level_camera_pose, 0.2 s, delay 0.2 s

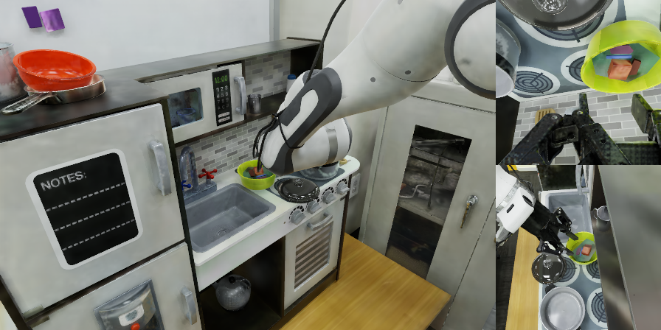R 50 412 814, -23 75 62, -94 -1 -34, 48. Camera 584, -2 48 88, 100 4 0
R512603453477575562406499466048

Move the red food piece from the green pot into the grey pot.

R507605450477571567406501467048
